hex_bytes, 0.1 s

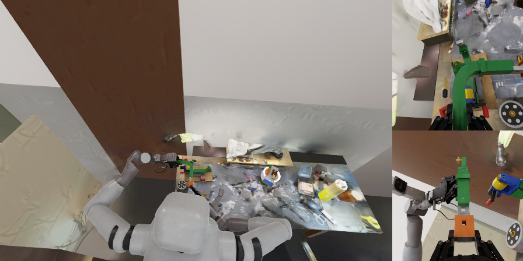R -3 1052 436, -68 -21 70, 10 92 38, 31. L -82 995 583, 78 59 22, -2 37 -93, 20. Camera 1193, 2 76 65, 100 -2 0

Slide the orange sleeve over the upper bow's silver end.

810800812800800800C31800800800800800800E70
